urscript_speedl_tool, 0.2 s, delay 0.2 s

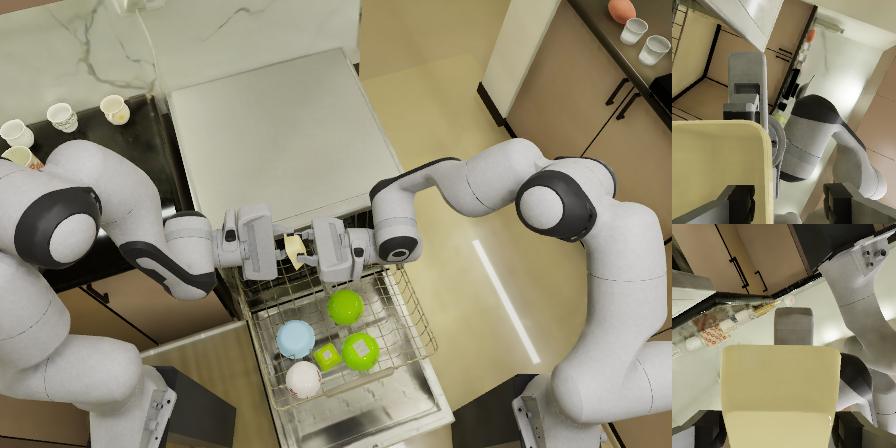R -93 1075 480, -98 -17 -8, 14 -43 -89, 60. L -114 1041 481, 99 7 15, 0 -91 42, 39. Camera 1207, -1 89 45, 100 1 0

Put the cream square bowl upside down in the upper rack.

speedl(in_tool([0.019, -0.010, -0.058, 0.00, 0.00, 0.00]), a=5) # right
rq_move(81) # right
speedl(in_tool([0.021, 0.017, -0.155, 0.00, 0.00, 0.00]), a=5) # left
rq_move(127) # left
